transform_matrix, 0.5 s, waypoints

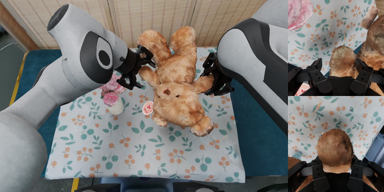R 407 -212 349, -4 25 -97, -98 -19 0, 47. L 449 -11 346, 6 -54 -84, 73 -55 40, 72. Camera 142 -10 880, 40 1 -92, -1 -100 -2
right matrix: 0.181 -0.982 -0.044 0.407 -0.949 -0.186 0.255 -0.212 -0.259 -0.004 -0.966 0.349; gripper: 0.047
left matrix: 0.683 0.728 0.057 0.449 0.635 -0.553 -0.539 -0.011 -0.361 0.405 -0.840 0.346; gripper: 0.072

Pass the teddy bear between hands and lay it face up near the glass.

right matrix: 0.183 -0.982 -0.044 0.407 -0.948 -0.188 0.255 -0.211 -0.259 -0.005 -0.966 0.349; gripper: 0.007
left matrix: 0.702 0.710 0.053 0.450 0.618 -0.569 -0.543 -0.014 -0.355 0.414 -0.838 0.343
